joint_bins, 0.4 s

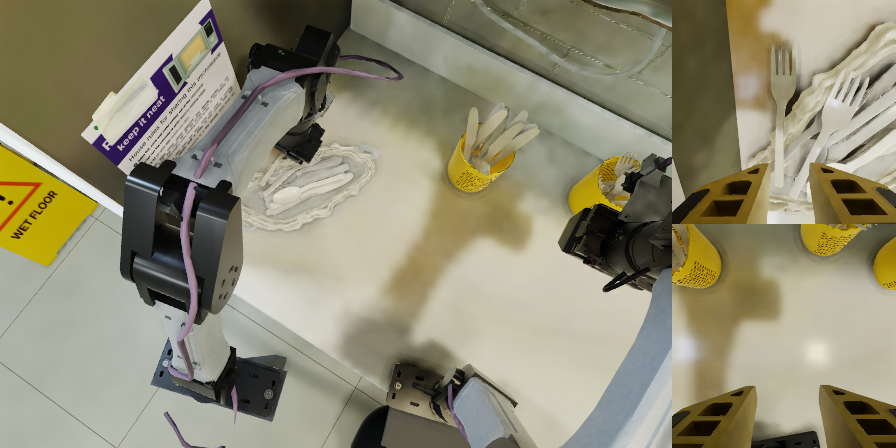R joints -21 74 78 -78 -3 -9, 222 -316 220, 27 -11 -96, -38 -93 0, 38. L joints -5 115 92 -64 -11 8, 389 117 84, 12 17 -98, -38 -90 -20, 23. Camera 63 12 760, 28 1 -96, 9 -100 1

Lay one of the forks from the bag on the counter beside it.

128 128 128 128 128 127 106 129 133 129 132 128 130 59
